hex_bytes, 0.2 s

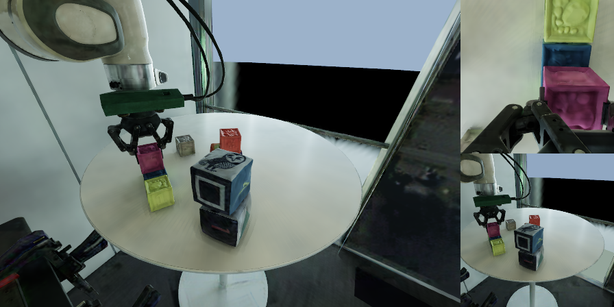R -201 240 394, 0 100 1, -86 0 -50, 50. Camera 324, 1 49 87, 100 -3 0

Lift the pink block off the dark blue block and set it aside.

7F380A7CC800800800E48
